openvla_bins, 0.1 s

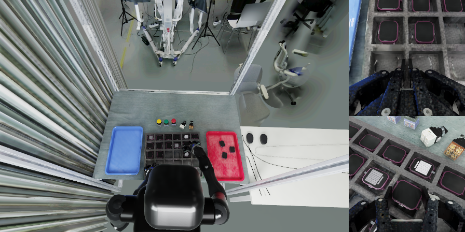R 96 215 1279, -34 -11 93, 86 -45 26, 53. L -145 355 1219, -2 -11 99, 100 -2 2, 8. Camera 1283, 1 -48 -88

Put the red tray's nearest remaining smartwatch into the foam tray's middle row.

127 129 130 128 128 128 37 128 128 128 128 128 128 0
